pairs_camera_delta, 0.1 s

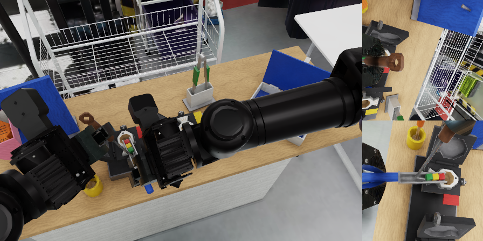R -86 134 662, -28 36 89, 89 -25 38, 15. L -172 23 624, 4 -21 98, 84 -53 -15, 16. Camera 835, 0 -56 -83

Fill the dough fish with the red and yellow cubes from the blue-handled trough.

R: position x=+0 y=+0 z=-1 rotation rx=-0.2 ry=-0.1 rz=+0.1 grip=-15 | L: position x=-4 y=-4 z=+3 rotation rx=-0.1 ry=-0.2 rz=+0.0 grip=-16
